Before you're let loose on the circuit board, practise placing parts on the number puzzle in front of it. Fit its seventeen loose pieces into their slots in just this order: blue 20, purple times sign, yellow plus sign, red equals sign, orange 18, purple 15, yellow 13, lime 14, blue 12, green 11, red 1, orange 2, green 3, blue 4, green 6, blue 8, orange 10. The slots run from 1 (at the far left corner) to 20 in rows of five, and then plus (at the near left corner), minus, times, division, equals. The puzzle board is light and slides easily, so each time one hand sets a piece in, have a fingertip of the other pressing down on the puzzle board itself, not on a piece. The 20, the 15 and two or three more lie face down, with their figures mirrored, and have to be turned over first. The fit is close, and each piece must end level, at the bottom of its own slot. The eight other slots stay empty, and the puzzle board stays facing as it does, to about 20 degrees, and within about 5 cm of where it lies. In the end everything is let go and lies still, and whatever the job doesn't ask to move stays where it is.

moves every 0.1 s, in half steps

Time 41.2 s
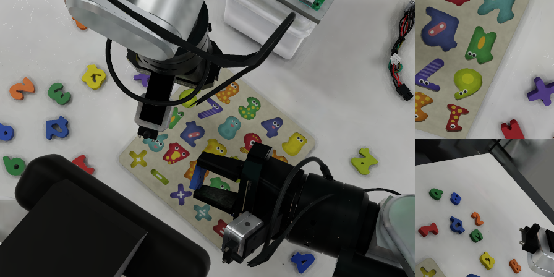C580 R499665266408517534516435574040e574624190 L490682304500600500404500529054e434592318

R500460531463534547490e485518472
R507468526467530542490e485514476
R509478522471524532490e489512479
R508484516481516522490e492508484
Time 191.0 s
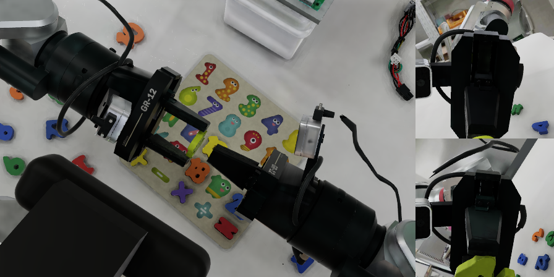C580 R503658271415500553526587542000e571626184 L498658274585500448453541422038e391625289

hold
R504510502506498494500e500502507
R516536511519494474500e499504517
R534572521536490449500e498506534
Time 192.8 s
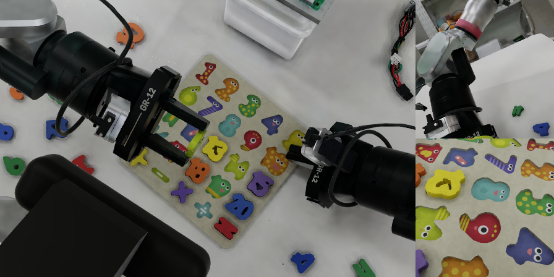C580 R533699277425558533541501591000e569628204 L498656274585500448453541422039e391624291

L511448498501514509490
L518424496501526516490
L524412497506532517490
L524418492506532517490
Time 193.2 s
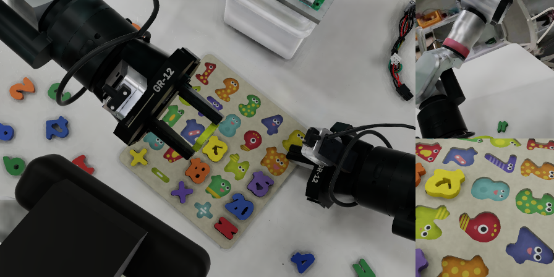C580 R533700277425558533541501591000e569628204 L502641273575508434436533431038e395614302

L523416495506532517490
L523416495506532517490
L515450498505520508490
L507488500504506500490
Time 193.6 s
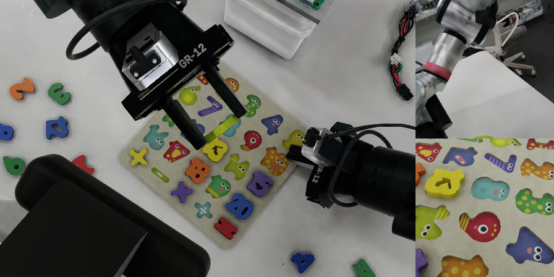C580 R533700277425558533541501591000e569628204 L505627273562515423423528443038e403604312

L500508500
L500506500
L500504500
L500504500
L500504500
hold
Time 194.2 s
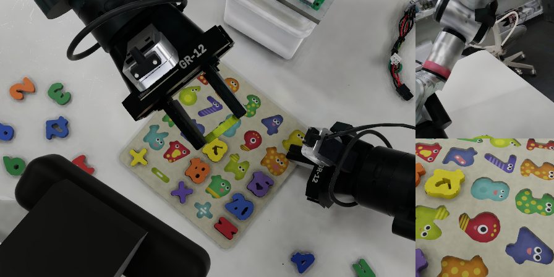C580 R533700277425558533541501591000e569628204 L505628273562516423423528443038e404604312

hold
L499504498501502502490e503500501
L500514493501504506490e506502501
L499524484504506510490e513506501
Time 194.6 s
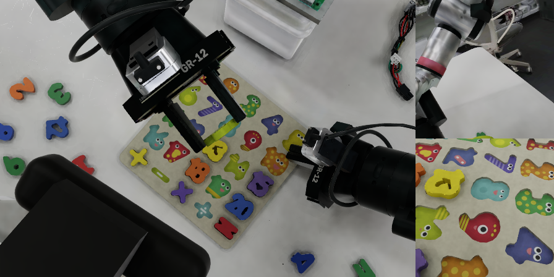C580 R533700277425558533541501591000e569628204 L505630272560518422421526445039e405605312

L500536477506508513490e518508503
L498548471508512516490e525512503
L498558466510514520490e533514503
L497568464512514523490e537514503
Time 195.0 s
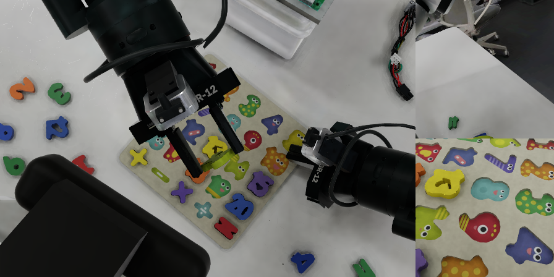C580 R533700277425558533541501591000e569628204 L504642265550531419413518453039e410607312

L495576463516516525490e542514502
L493582462520516528490e548516501
L492584465523516528490e550514501
L490588473527516528490e554512499
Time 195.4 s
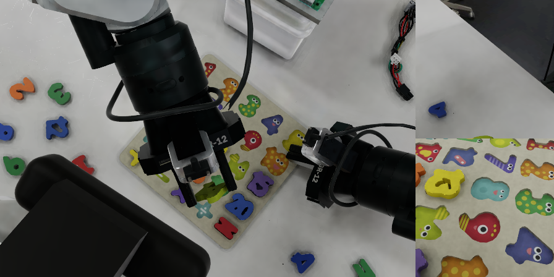C580 R533700277425558533541501591000e569628204 L502660258532552421407505465038e420610312

L490590480531514527490e557512497
L493590488536512527490e559510496
L495586496539512525490e562506494
L499582506542510521490e561504492
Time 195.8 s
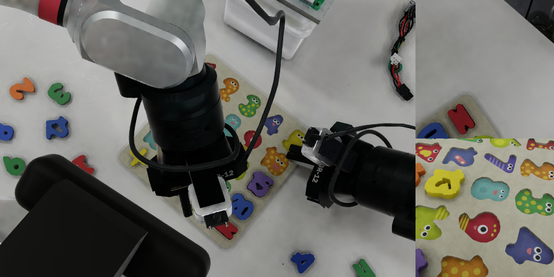C580 R533700277425558533541501591000e569628204 L500679257514576437404494472038e432612311

L502576515543508516490e560502491
L507568522545506512490e557500490
L514558529545506507490e556498488
L520548532543506504490e554498485
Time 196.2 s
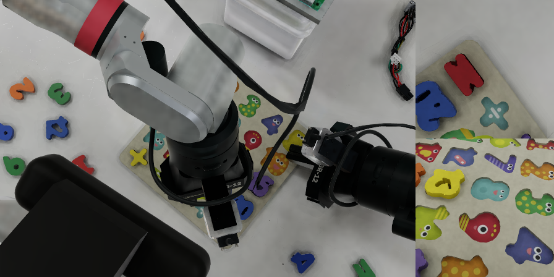C580 R533700277425558533541501591000e569628204 L502693262505593464404495474038e443612309

L525538536540502501490e550496485
L530530533540502496490e545494486
L532522532536502494490e543494485
L531514527531502493490e536494487
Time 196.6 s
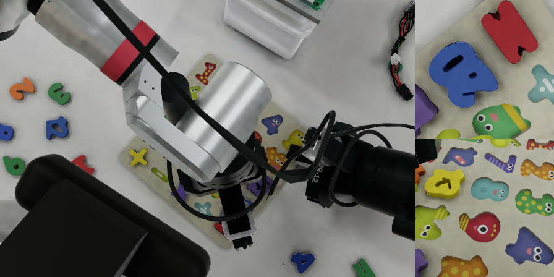C580 R533700277425558533541501591000e569628204 L508699269508599491404505474038e452612306

L529508527525502491490e529494489
L524504520519502493490e522494491
L518502514515502493490e517496494
L511500507510502496490e511498495
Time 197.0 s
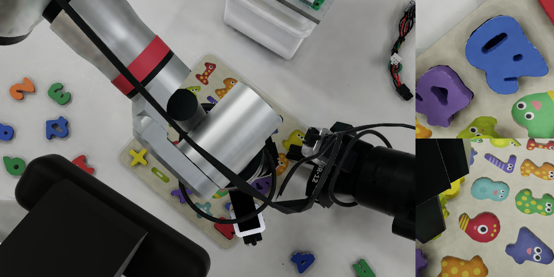C580 R533700277425558533541501591000e569628204 L512700273513599504404513476038e456611304

L506500501e505500497
hold
hold
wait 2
R500504500
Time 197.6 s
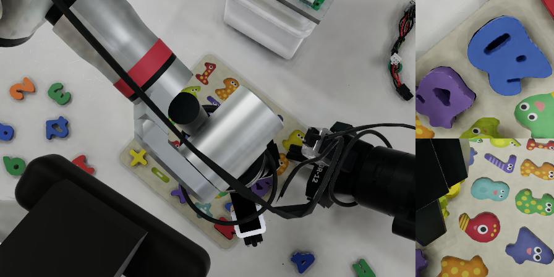C580 R533700277425558534541500591000e569628204 L513700273513599505404513477038e457611304

R500506500
hold
R500504500
R500504500
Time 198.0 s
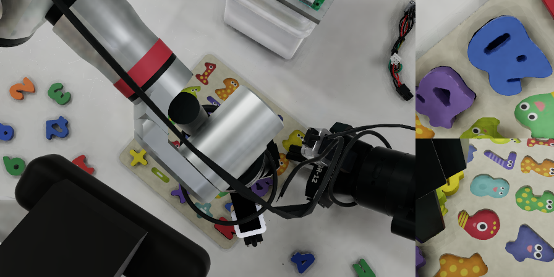C580 R534701277426558534541500591000e569628204 L513700273513599505404513477039e457611304

R498504501
R498504501
R500504500
hold
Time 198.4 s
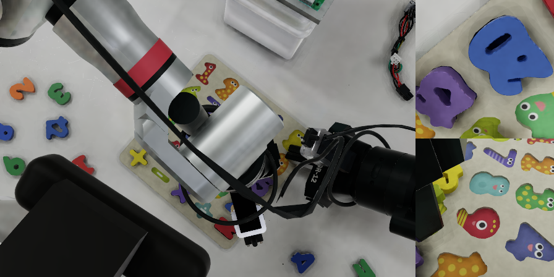C580 R533702277426558534541500591000e568629205 L513700273513599505404513477039e457611304

R500504500
R500506500
hold
R500504500
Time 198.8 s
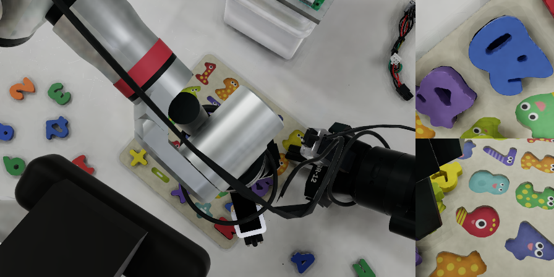C580 R533702278425557534541500591000e568629206 L513700273513599505404513477039e457611304

R502506499
R502508496
R502506496
R502506496
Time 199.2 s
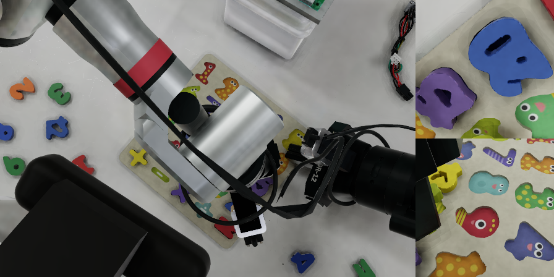C580 R533702278425557534541500591000e567629206 L513700273513599505404513477039e457611304

R502506496
R502506496
R502506496
R502506496
R502506496
R502506496
R502506496
R502506496 L498502501
R502506496 L498504501
R502506496 L498506501
R502506496 L498508501
R502506496 L497510499
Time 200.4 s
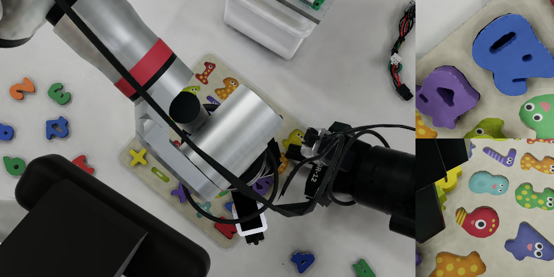C580 R533702278425557534541500591000e567629206 L513701274513599505404514476039e457611304

R502506496 L496508498
R502506496 L496508498
R502506496 L496510498
R502506496 L496508498
